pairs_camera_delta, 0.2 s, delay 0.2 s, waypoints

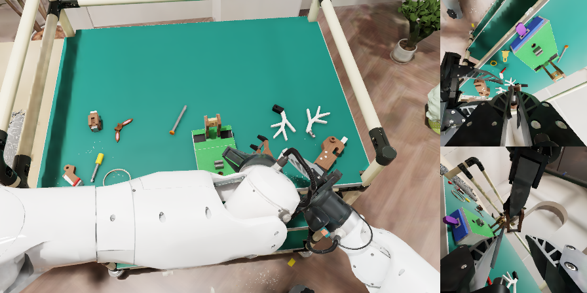R 121 37 716, -70 -69 16, 54 -67 -51, 47. L 85 29 685, 14 -22 97, -81 -58 -1, 7. Camera 746, 1 -51 -86

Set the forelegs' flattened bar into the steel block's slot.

R: position x=+1 y=+0 z=+1 rotation rx=+0.1 ry=+0.2 rz=+0.1 grip=+1 | L: position x=+0 y=+4 z=+2 rotation rx=+0.9 ry=-0.5 rz=+3.2 grip=-7
